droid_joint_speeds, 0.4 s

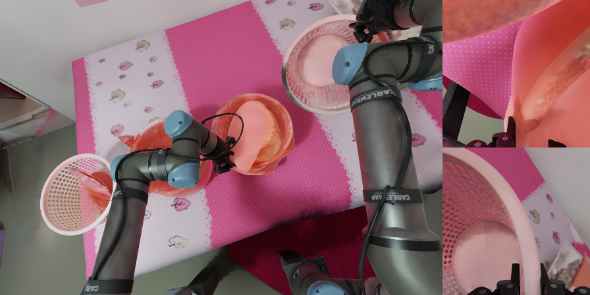R joints -103 -109 -65 -54 99 -70, 742 -516 493, 70 1 -72, 62 -50 60, 19. L joints -99 -102 -92 -85 64 -61, 486 -80 244, -19 -40 -90, 82 -57 8, 25. Camera 286 -77 988, 34 5 -94, -21 -97 -12

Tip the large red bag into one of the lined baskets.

[-0.32, -0.58, 0.62, -0.91, 0.25, 0.39, 1.00, 0.00, 0.00, 0.00, 0.00, 0.00, 0.00, 0.72]
